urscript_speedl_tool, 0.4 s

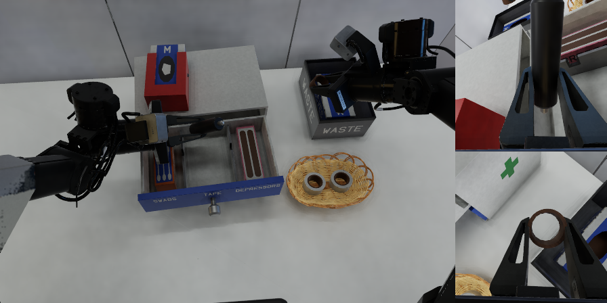R 185 523 432, -56 63 54, 69 -1 73, 31. L -53 519 325, 94 22 27, 13 48 -87, 24. Camera 686, 0 88 47, 100 0 0

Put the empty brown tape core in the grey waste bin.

speedl(in_tool([-0.048, 0.092, 0.023, -0.15, -0.20, 0.17]), a=5) # right
rq_move(201) # right
speedl(in_tool([0.000, 0.000, 0.000, 0.00, 0.00, 0.00]), a=5) # left
rq_move(224) # left
